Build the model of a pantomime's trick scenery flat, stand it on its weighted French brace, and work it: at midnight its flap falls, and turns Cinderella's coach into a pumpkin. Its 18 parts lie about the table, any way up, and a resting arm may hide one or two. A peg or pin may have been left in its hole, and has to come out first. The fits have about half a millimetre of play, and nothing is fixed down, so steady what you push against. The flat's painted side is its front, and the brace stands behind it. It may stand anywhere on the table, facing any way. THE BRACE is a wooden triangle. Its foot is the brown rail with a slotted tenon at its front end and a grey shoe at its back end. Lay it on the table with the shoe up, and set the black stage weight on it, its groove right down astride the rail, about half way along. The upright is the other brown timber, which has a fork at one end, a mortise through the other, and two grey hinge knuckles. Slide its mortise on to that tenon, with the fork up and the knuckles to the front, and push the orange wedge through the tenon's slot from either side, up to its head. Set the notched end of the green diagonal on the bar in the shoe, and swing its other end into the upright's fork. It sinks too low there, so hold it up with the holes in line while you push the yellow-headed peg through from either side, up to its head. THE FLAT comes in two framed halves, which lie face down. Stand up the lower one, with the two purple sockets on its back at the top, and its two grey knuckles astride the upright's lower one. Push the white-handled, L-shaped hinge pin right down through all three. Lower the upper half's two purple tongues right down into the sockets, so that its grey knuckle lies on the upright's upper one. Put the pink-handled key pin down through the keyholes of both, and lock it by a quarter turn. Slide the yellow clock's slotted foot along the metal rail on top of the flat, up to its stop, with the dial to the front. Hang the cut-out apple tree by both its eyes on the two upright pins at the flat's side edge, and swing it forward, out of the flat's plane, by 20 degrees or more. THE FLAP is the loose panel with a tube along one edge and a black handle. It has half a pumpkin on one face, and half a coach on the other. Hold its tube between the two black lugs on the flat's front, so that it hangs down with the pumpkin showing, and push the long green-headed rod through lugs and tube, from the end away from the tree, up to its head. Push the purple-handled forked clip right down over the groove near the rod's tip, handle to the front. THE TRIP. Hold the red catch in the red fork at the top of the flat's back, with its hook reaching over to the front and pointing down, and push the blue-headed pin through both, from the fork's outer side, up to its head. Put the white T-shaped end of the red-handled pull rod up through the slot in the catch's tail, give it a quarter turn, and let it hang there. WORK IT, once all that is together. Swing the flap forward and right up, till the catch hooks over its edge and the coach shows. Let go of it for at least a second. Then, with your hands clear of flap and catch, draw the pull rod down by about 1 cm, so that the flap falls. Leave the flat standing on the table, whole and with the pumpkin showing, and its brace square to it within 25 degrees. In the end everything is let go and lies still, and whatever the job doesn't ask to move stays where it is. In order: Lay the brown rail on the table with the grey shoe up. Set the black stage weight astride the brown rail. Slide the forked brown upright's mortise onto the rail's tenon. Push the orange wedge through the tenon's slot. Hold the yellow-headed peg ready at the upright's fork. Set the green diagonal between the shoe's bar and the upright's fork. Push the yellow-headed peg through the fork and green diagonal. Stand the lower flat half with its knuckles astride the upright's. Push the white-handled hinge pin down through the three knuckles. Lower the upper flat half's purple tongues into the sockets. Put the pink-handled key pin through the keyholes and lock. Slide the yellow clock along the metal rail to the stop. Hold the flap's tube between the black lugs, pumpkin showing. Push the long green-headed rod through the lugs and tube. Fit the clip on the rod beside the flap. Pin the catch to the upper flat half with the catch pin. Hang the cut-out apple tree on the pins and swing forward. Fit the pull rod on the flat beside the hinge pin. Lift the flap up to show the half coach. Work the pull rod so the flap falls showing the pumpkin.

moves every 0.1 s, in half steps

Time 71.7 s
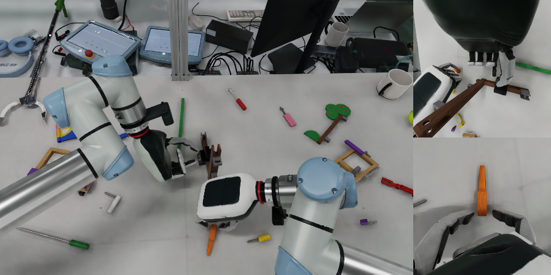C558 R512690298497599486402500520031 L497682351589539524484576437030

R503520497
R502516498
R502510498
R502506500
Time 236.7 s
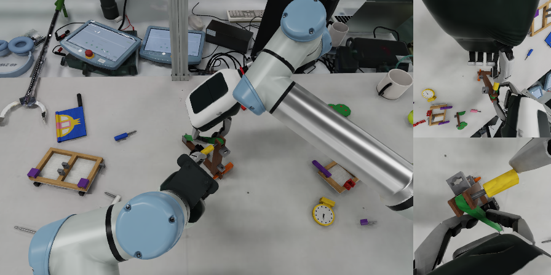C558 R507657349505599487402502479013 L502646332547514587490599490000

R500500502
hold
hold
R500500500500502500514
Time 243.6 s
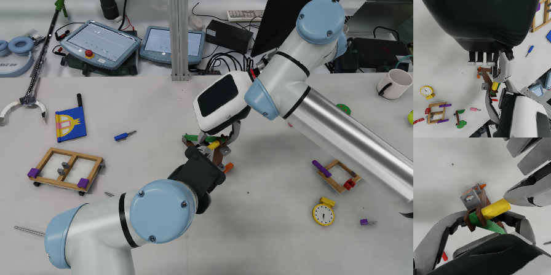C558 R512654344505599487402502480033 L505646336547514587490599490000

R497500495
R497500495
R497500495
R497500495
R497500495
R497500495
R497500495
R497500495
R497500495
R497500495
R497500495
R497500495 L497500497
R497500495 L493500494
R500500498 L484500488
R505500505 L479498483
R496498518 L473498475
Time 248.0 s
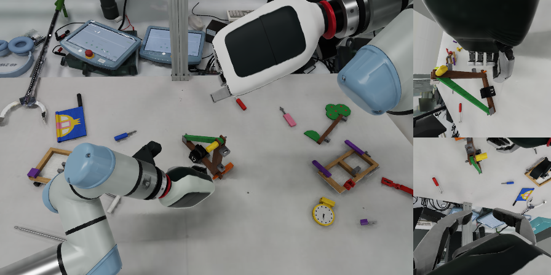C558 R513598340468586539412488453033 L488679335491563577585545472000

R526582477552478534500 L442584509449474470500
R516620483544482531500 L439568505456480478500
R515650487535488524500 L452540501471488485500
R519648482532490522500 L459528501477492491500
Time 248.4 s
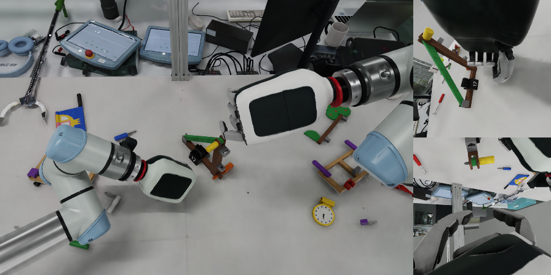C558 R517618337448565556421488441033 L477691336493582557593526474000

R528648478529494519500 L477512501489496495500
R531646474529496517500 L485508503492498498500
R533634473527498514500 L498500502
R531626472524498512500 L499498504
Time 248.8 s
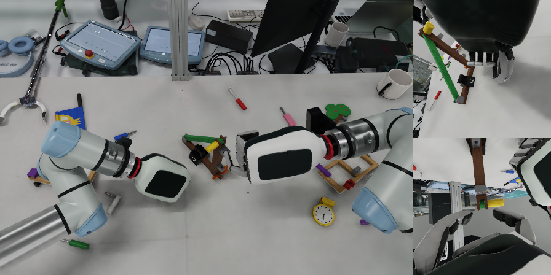C558 R522644333441548565423491437033 L475693335493585553594524474000

R530630478524498512500 L501496504
R527642481526498510500 L501496504
R509638496524500510500 L502498502
R492624508521500507500 L502498502
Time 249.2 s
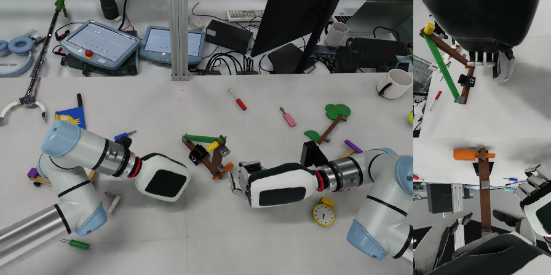C558 R525668331438533571424496435033 L475693336493585553594523474000

R477596519515500506500
R473578519512498503500
R475548513508498502500
R482534508
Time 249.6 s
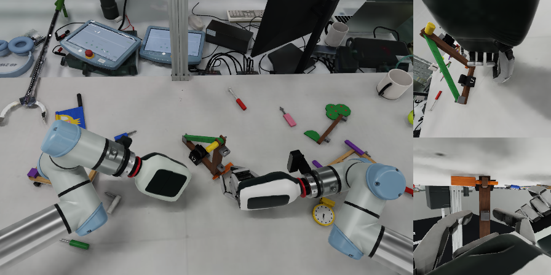C558 R521681335437527573424500435033 L475692336494585553594523474000

R489514502
R496508499
hold
hold
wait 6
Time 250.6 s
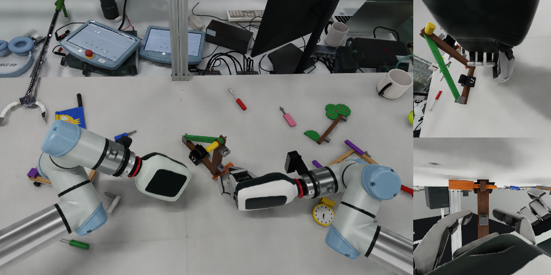C558 R520682335437526573425500434033 L475692336494585553594523474000

R492504508500502500500
R486508517
R478510524
R476508525
R478506526
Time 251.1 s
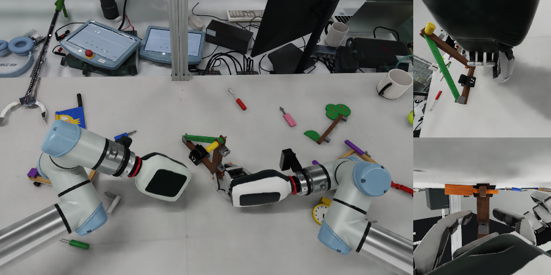C558 R517684339437526573424500435033 L475692336494585553594523474000

R480504524
R486502517
R491500512
R497498505
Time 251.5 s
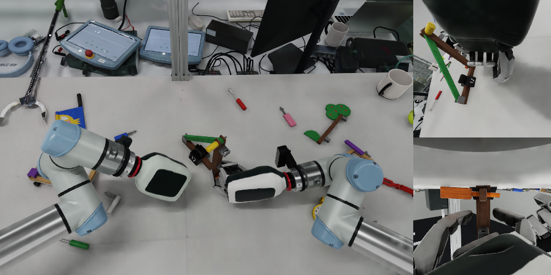C558 R515685342437526573424500435034 L475692336494585553594523474000

R497498503
R498498502
R498498502
hold
R498498502502502500493
R497498503502502500493
R495498503500502500487
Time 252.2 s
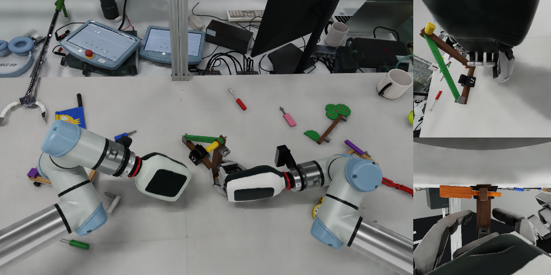C558 R514685342438525574423500436029 L475692336494585553594523474000

R494502501498500500489
R496504499500500500479
R498502500500500500482
R500502498500500500483
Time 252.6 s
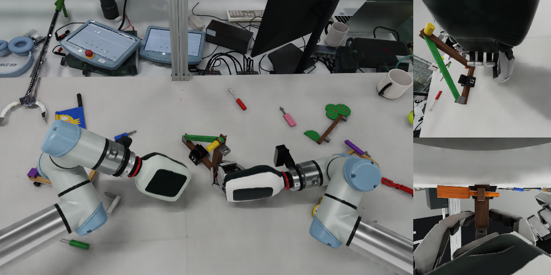C558 R514685342438526574423500436022 L475692336494585553594523474000

R500502498500500500483
R500502498500500500483
hold
hold
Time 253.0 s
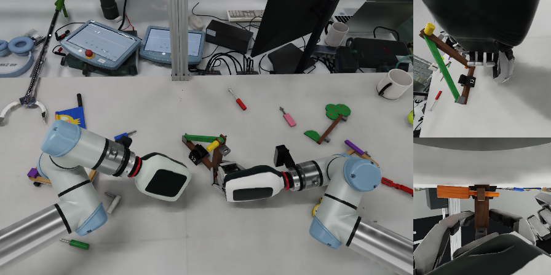C558 R514685342438525574423500436022 L475692336494585553594523474000

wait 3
R498502498500502500490
R498502498500506500490
R497500497500508500490
R495500495498510498490
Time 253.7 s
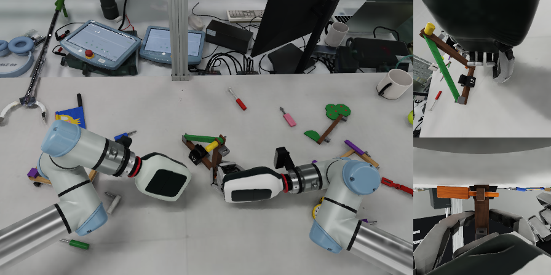C558 R513685342441525576421500439022 L475692336494585553594523474000

R493500494498510498490
R493500494500512500490
R493500494500512500490
R493500494500514500490
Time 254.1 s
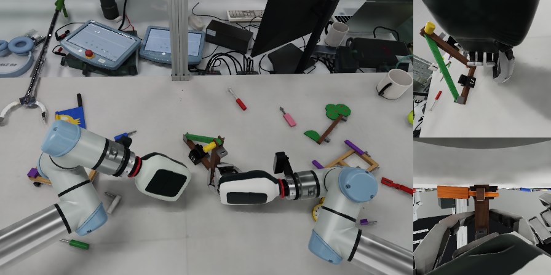C558 R512685341447526581417500445022 L475692336494585553594523474000

R493500494500512500490
R493500494500512500490
R493500496500512500490
R493500496500512500490
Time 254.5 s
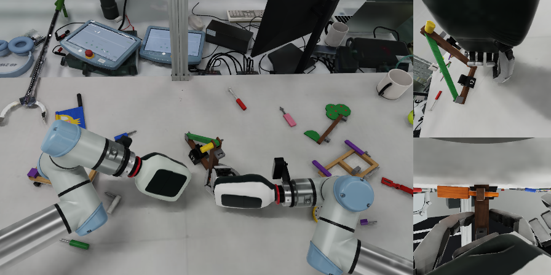C558 R511685340453526585412500452022 L475692336494585553594523474000

R493500496500512500490
R493500494500512500490
R493500494500512500490
R495500497500510500490
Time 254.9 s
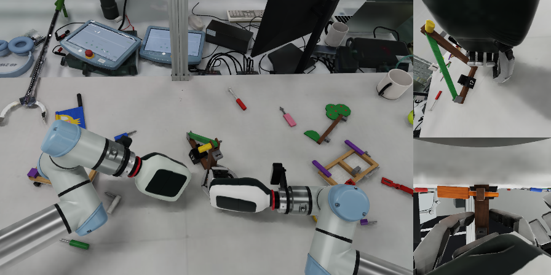C558 R510685340460526588409500459022 L475692336494585553594523474000

R495500497500510500490
R493500496500512500490
R491500496500512500490
R491500496500512500490
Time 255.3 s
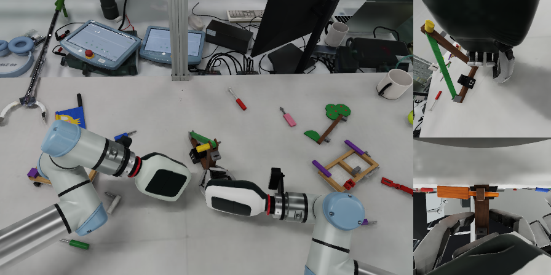C558 R509685339467526591406500465022 L475692336494585553594523474000

R491500496500510500490
R491500496500510500490
R490500498500510500490
R490500498500512500490
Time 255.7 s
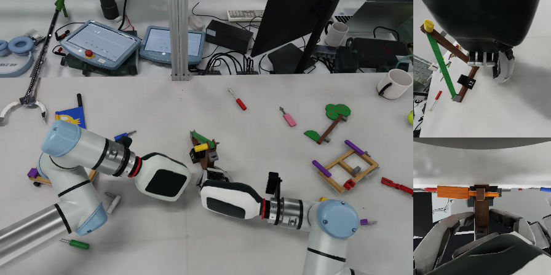C558 R508685339473526593404500472022 L475692336494585553594523474000

R490500498500512500490
R491500496500512500490
R491500496500510500490
R491500496500510500490
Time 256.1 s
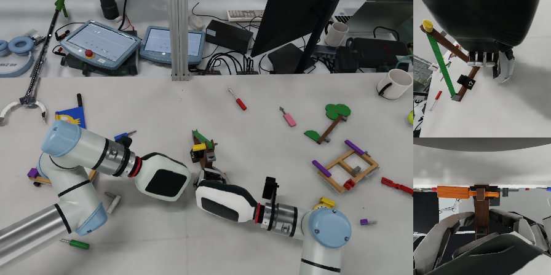C558 R506685339480525595402500479022 L475692336494585553594523474000

R493500496500508500490
R494500499500506500490
R496500499
R496500499
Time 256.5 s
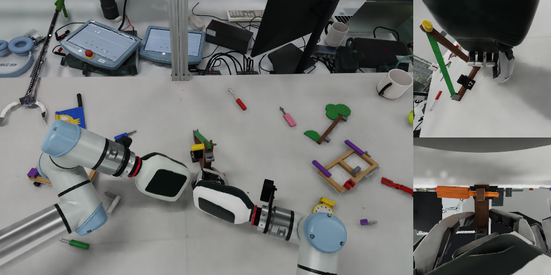C558 R506685338483525595402500483022 L475692336494585553594523474000

R496500499498500500514
R496500499498500500507
hold
hold
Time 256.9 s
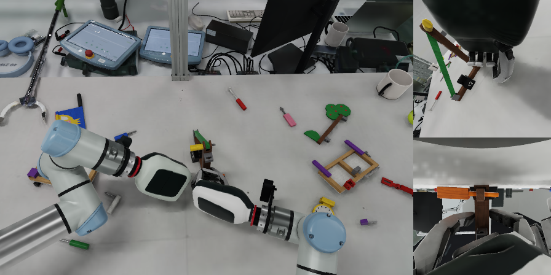C558 R506685338483526595401500483022 L475692336494585553594523474000

hold
hold
R501498496500500500515
R504498493500500500515
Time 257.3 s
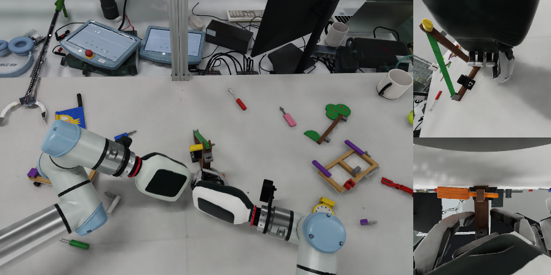C558 R506685338483527595402500482028 L475692336494585553594523474000

R503496495502500500509
R502496500
R502496502
hold
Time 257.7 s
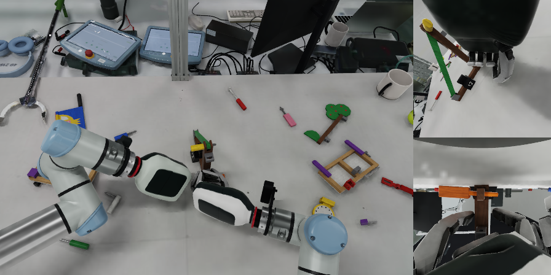C558 R506685337483526595402500482031 L475692336494585553594523474000

hold
hold
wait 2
R503496488
R503494476
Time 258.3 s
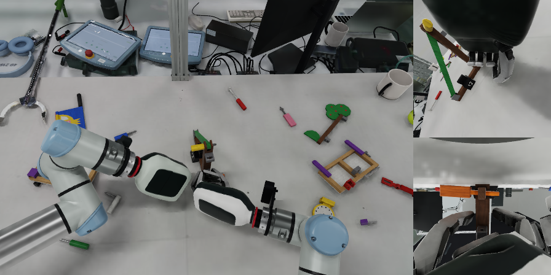C558 R506685337483526595402500483031 L475692336494585553594523474000

R507490461
R509488453
R518482449495492505466
R524478448492482508466
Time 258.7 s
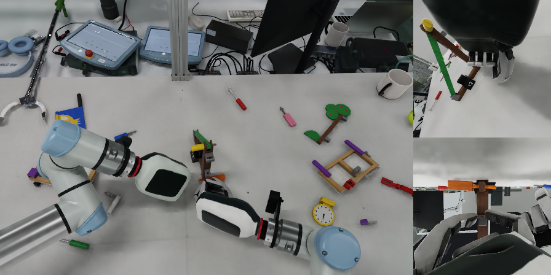C558 R508682328480527594402498480006 L475692336494585553594523474000

R539482462485466511492
R549486474483454512500
R570516510482446506500
R581544531484446500500
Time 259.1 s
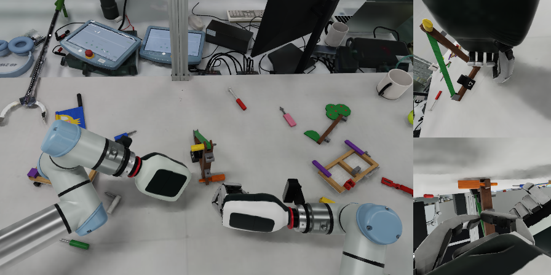C558 R518682325453534581412489453000 L475692336494585553594523474000

R579558559489458493500
R563552566494470492500
R538538568500482492500
R525530563499488494500
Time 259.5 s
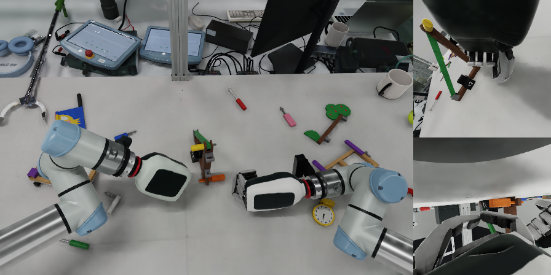C558 R529691337440539570422491438000 L475692336494585553594523474000

R511516543501494496500
R507512530
R503504513 L501492496499498504500
R501502506 L503486495498496508500
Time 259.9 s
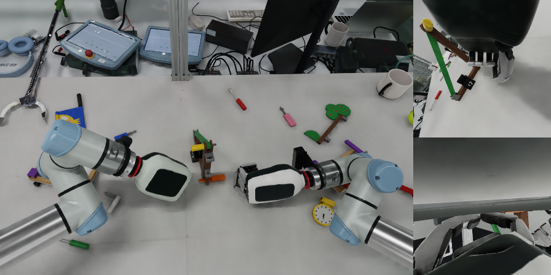C558 R530693342440540569423492437000 L475692336492585552594525475000

L503470486496494518500
L501464478494492525500
L500454465493492529500
L497456460491490531500
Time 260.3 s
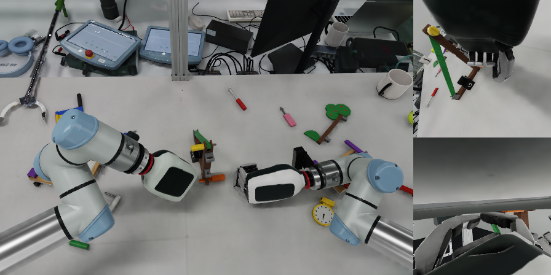C558 R530693342440540569423492437000 L474685332476584548590538478000

L498464456491492531500
L500470455491492533500
L507482450492496535500
L512488445490496537500
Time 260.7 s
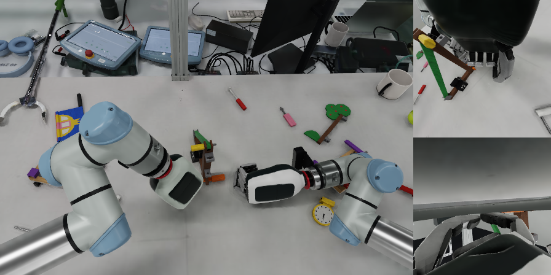C558 R530693342440540569423492437000 L474680325458580542582553480000

L530504439491498541500
L540516431490498543500
L547524437493502539500
L541524448493504531500
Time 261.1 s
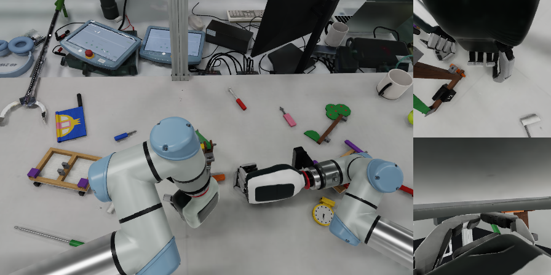C558 R530693342440540569423492437000 L480683312436567537564573477000

L533518464496504520500
L522512474497502514500
L511506486499500506500
L506504493
